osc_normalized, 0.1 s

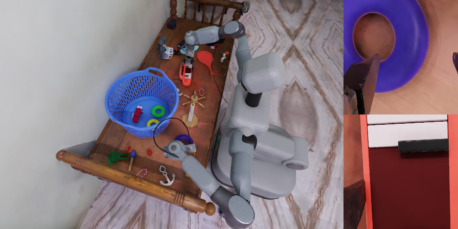R 455 -481 36, -5 24 -97, 98 20 0, 74. L 279 259 99, -10 -37 -92, -44 85 -29, 56. Camera 241 638 1180, 16 -49 -86, -95 -31 0

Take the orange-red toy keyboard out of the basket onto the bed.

[0.000, -0.001, -0.009, 0.000, 0.000, 0.000, 0.35, 0.000, 0.000, 0.000, 0.000, 0.000, 0.000, -0.10]
